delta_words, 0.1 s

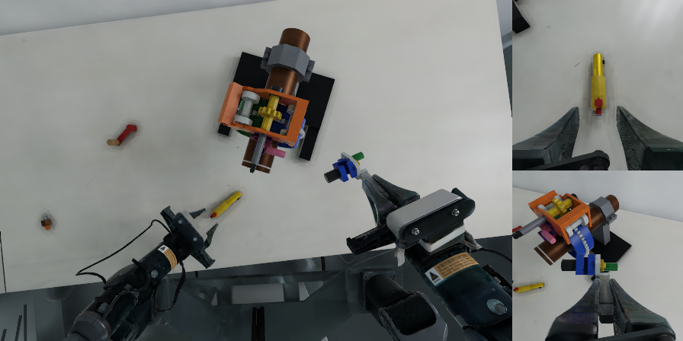R 177 404 -15, -32 67 67, 91 0 42, 12. L -130 648 -109, 45 79 40, 65 1 -76, 45. Camera 696, -1 100 2, 100 1 0

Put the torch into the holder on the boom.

R close 12 L right 7 down 7 away 6 tipright 1 open 1
